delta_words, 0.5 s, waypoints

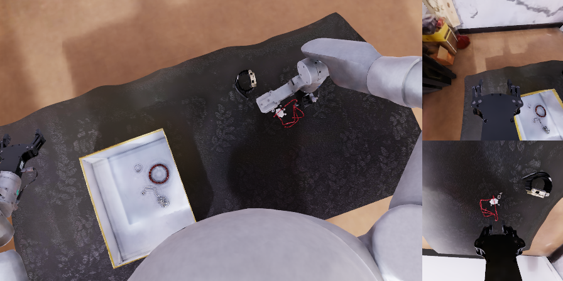R 247 1106 329, -1 100 0, -44 0 90, 26. L -452 929 177, -11 60 79, 99 -2 16, 69. Camera 1194, 0 98 18, 100 0 0

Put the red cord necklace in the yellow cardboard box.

R right 5 down 6 away 1 tipaway 0 close 1 L right 0
